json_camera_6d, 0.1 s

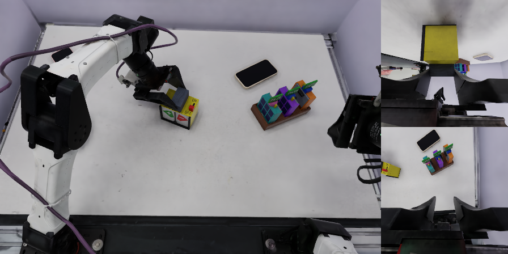R 325 7 504, 4 -33 94, 100 8 -1, 52. L -41 -86 709, 43 54 72, 38 -83 40, 62. Camera 698, 3 -44 -90
{"right": {"position": [0.325, 0.007, 0.504], "rotation": [0.071, -0.941, -0.331, 0.997, 0.078, -0.011], "gripper": 0.052}, "left": {"position": [-0.041, -0.086, 0.709], "rotation": [-0.816, -0.101, 0.569, 0.380, -0.835, 0.398], "gripper": 0.062}}

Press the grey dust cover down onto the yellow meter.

{"right": {"position": [0.325, 0.007, 0.504], "rotation": [0.071, -0.941, -0.331, 0.997, 0.078, -0.011], "gripper": 0.052}, "left": {"position": [-0.044, -0.085, 0.710], "rotation": [-0.823, -0.104, 0.558, 0.387, -0.822, 0.418], "gripper": 0.027}}
